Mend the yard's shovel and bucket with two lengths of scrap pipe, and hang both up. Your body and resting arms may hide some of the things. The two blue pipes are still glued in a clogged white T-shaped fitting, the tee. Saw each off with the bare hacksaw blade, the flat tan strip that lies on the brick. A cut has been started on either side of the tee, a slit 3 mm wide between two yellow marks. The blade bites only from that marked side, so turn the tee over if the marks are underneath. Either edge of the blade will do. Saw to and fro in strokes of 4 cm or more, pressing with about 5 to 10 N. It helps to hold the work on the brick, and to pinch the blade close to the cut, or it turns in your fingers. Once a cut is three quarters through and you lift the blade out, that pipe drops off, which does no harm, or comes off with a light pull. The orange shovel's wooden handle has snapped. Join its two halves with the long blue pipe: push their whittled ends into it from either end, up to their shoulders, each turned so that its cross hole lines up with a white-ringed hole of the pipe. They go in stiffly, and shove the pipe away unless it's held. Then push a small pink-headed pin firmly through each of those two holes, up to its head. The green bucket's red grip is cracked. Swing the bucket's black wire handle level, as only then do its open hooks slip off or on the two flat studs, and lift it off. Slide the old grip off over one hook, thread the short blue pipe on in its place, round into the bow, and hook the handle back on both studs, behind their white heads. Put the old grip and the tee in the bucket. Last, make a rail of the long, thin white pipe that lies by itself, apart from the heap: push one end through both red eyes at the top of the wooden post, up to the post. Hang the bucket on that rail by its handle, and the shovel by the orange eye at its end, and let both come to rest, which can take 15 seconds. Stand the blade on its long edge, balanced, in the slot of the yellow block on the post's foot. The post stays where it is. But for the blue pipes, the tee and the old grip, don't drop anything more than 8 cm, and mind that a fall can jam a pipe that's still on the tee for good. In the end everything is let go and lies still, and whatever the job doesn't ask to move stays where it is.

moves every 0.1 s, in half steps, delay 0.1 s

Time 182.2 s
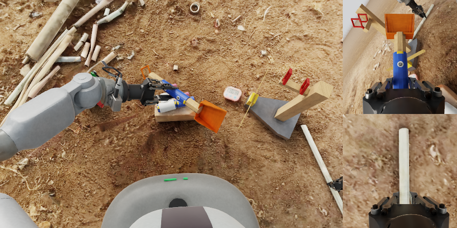C574 R665808261500600500408500462021e642644252 L507737333589544514473575439032e390660261

R502424498 L492498503522510504490
R499448490 L494498506516506503490
R494452502 L492500505514504503490
R493442517500498500490 L492500503518508503490
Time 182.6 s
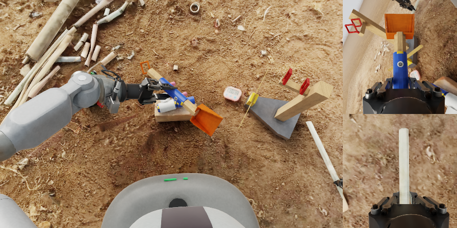C574 R665796262501600499407501462021e646633244 L506737333588545515467581451032e390660260

R490434531502496502490 L492500503520510504490
R491458513e517480435 L494500506514506503490
R490468521502500502490e512492449 L489502507514506503490
R485464543504498502490 L487502507518508503490
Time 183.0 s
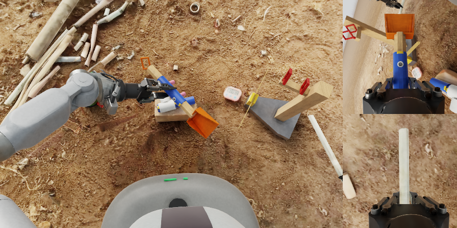C574 R665786266501600499408500460021e649627235 L505737333588545514462585464032e389660260

R483456565504496502490 L485502509520508504490
R487470539 L489502507514506501490
R489472541502496500490e503498484 L489500507514506501490e499486508
R484468551502494500490e503498488 L487502509518508503490e499482510
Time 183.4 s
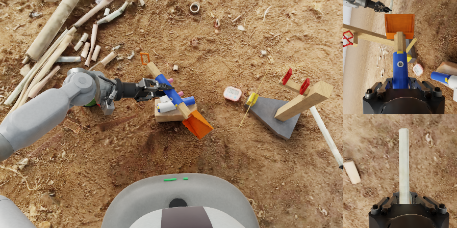C574 R662779276500600500410500457021e649625232 L503737334589544514460589477032e389659260

R479462571506496500490 L485502511522510506490
R484470553506496500490 L487502509514506503490
R484472551504496500490 L487502509514506503490
R484470553502496500490e494482528 L485502511518510503490
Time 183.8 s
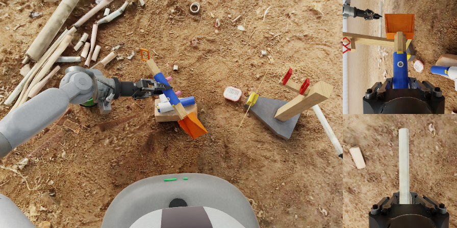C574 R659773286500600503411501455021e649624232 L501737335588545514456589491032e389657261

R481462569504494500490 L483500515520512504490e503482514
R488470553504496500490 L487498513514508503490e503478516
R488472551504496498490 L487500511514506503490
R486468557504496498490 L485502509518510503490
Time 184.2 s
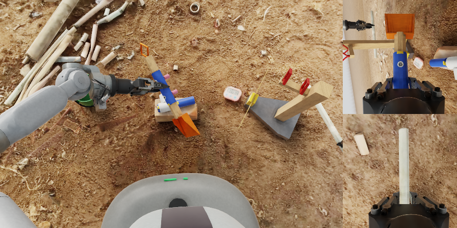C574 R656767297500600505412502453021e648621237 L498737336588545512454589505032e389655263

R481460571506494498490 L483502511520512504490
R486470553504494500490 L487500513516506503490
R486472551 L489500511514506503490e505480514
R485468559504496498490 L487500509518512501490e507478519
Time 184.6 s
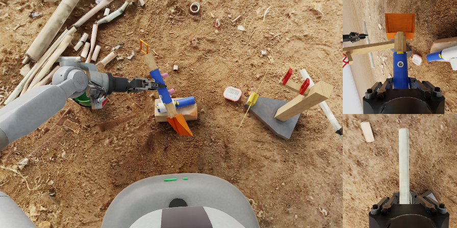C574 R653762307499600507413503450021e646618242 L496737337588545511453586519032e390653264

R481462571506494498490 L483502513522514504490
R486472551e483480533 L485504513514506503490
R486474549504496498490e481480535 L487500513514506503490
R486470553502494496490 L485500511518512503490
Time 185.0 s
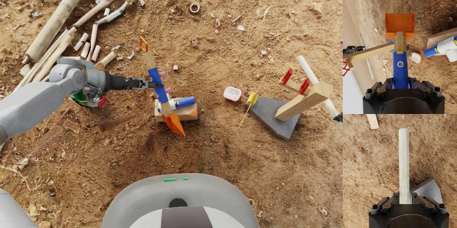C574 R650756318499600510415505448021e643615249 L493737338588546509454582533032e390651266

R481462567504494498490 L483500515520512504490
R484472551 L487500513514506503490
R482474547504496498490 L487500511514508503490e505488510
R478472552504496498490 L485500511518512501490e507488513
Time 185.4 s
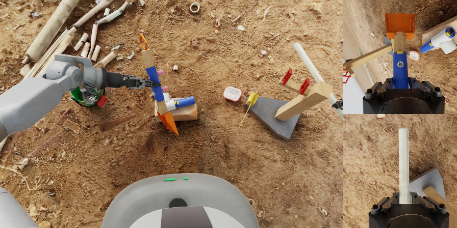C574 R646750328500599512416507446021e639612255 L491737340588547508455577546032e391650267

R471462566506496498490 L483500515522512504490
R480472547 L485502511514508503490
R479474544504496498490e478482530 L487500511514508503490
R472470550504494498490e471478536 L485500513518512503490
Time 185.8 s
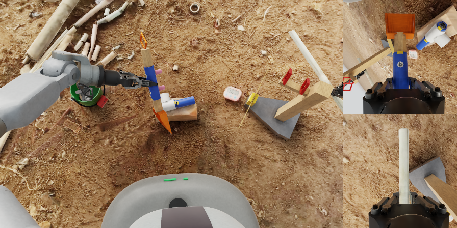C574 R641745338500599515417508444021e636610260 L488737341588548506458570558032e392648269

R469462560504492496490 L483498515520512504490
R479472544504496496490 L487500513516508501490
R471474542504498496490 L487502511514508501490
R461470543504496496490 L485502511518512503490
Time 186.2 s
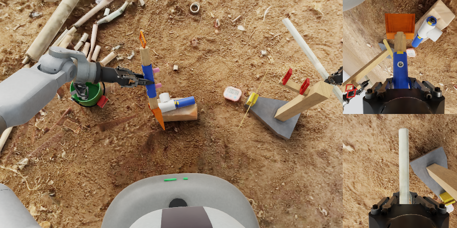C574 R637739347502598517419512442021e631607265 L486736343588548504462562569032e393648270

R448464554506492496490 L483502513520512504490
R463472539506496498490 L487498513514508503490
R459472535506496498490e472476520 L487502511514508503490
R453470537506496496490e468470524 L487500513520512502490
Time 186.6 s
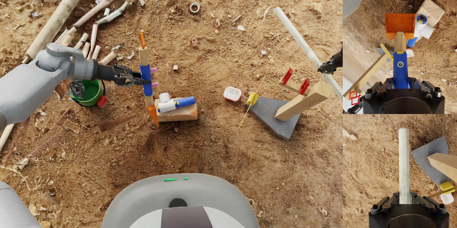C574 R628734355502598521421515441021e627604269 L483737344587550503467553578032e394647271

R445466542506492494490 L483500515522514504490
R460476527504494496490 L487500513514508503490
R456474525506496496490 L489500513514508501490
R446470528506496496490e469472516 L487502511518512501490
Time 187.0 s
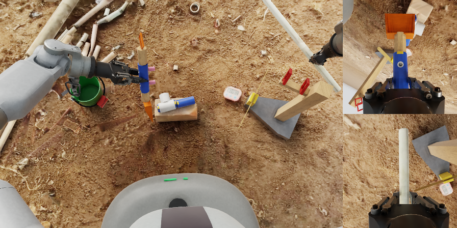C574 R620729362505597525423520439021e622599272 L481736346586550502474542587032e395647272

R429466533508492497490e460466521 L483504513520512504490
R456476523506494494490 L487504511514508503490
R455480513504496494490 L489502513514508503490
R443476516506496494490 L489502513520512504490
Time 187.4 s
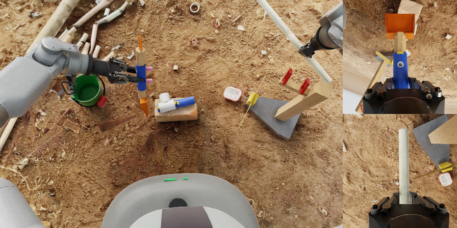C574 R610724366507595529426525438021e617595275 L479737347585552500480532593032e396647273

R422468522510492497490 L485500515522512504490
R445478514506494496490e463470511 L487500511514508501490
R445480506506494496490e457466513 L489500511514510501490
R443478506509492493490 L487504513518512503490
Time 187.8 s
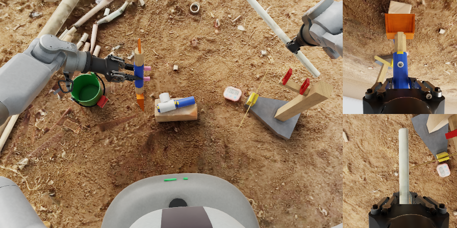C574 R598719370508593535429530437021e612591276 L477737349585553500488520597032e397647274

R430478503509492493490 L485504515520512504490
R446484502506494496490 L487502511514508501490
R444480502506494496490e461474507 L493500508506502500490
R440478503508496495490e451468510 L498502506
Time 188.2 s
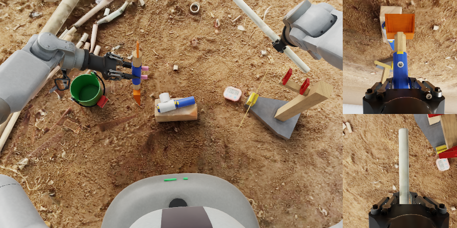C574 R585716371510591541432537436021e605586278 L475737350584554499494511599032e398647275

R426476500509492491490 L500502504
R446484498506494494490 L500500504
R442482496506494494490 L500500504
R438478497509494493490e452474504 L500500504
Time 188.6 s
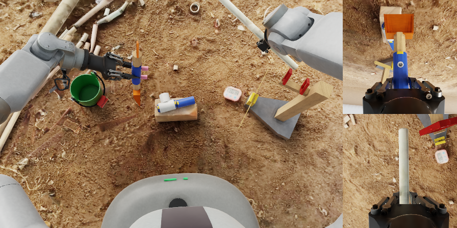C574 R573712370513588546436543436021e596582280 L475737350584554499494511599032e398647275

R422474494509492493490e441472506 L500500504
R448480496506494494490 L500500504
R446482492506494494490
R438476491509494491490
